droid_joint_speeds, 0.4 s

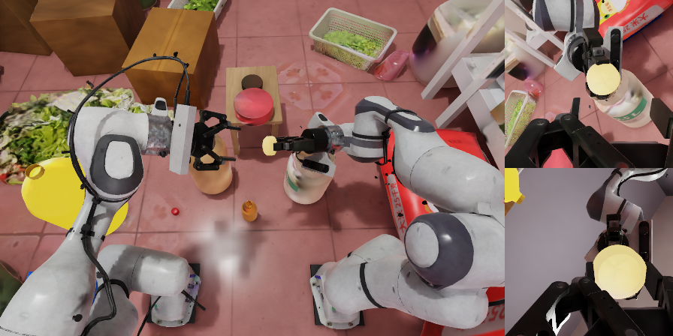R joints 35 -17 -38 -149 82 72 -85, 308 -48 480, -30 91 29, -57 -42 70, 52. L joints -10 -62 -3 -151 -59 111 -61, 279 46 536, 22 -84 -50, -78 16 -61, 72. Camera -83 -12 1107, 46 2 -89, 1 -100 -2

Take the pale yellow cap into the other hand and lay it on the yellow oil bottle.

[0.09, 0.01, 0.05, -0.06, 0.24, -0.01, -0.14, 0.86, 0.00, 0.00, 0.02, 0.00, 0.01, -0.01, 0.01, 0.18]
